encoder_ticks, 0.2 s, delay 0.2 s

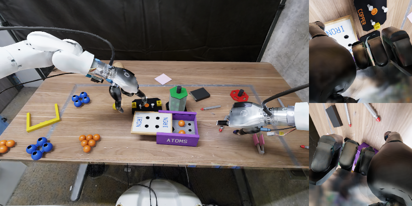R joints -91 -68 22 -118 -69 47 -2, 393 -259 101, 34 -6 -94, -51 -85 -13, 38, tips -24 -137 241, -23 -188 243, -3 -138 146, 20 -138 142, 36 -148 131. L joints -8 60 76 -89 34 -53 -12, 471 128 143, -6 0 -100, 45 -89 -3, 75, tips -38 125 232, -39 211 233, -6 148 137, 11 154 131, 27 162 117. Camera 30 23 631, 68 1 -73, 1 -100 -1
1017,1269,2294,700,1260,2586,2025,38,-24,-137,241,-23,-188,243,-3,-138,146,20,-138,142,36,-148,131,1959,2732,2911,1038,2432,1439,1906,75,-38,125,232,-39,211,233,-6,148,137,11,154,131,27,162,117

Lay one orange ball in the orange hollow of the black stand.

1124,1277,2192,708,1394,2581,2142,36,-24,-137,241,-23,-188,243,-3,-138,146,20,-138,142,36,-148,131,1980,2760,2874,1070,2539,1330,1987,78,-38,125,232,-39,211,233,-6,148,137,11,154,130,27,162,117
